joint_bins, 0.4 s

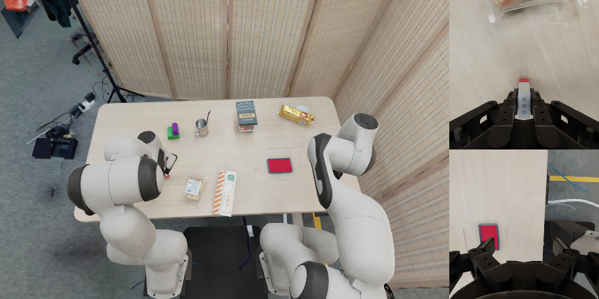R joints -11 -43 -17 -154 -11 111 25, 283 -408 301, 0 2 -100, -100 -1 0, 85. L joints -2 3 7 -157 -2 160 76, 392 288 57, 0 0 -100, -91 41 0, 15. Camera -142 1 1245, 48 -1 -88, -2 -100 0

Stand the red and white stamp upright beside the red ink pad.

128 128 128 128 128 128 128 255 130 98 128 128 136 98 123 1
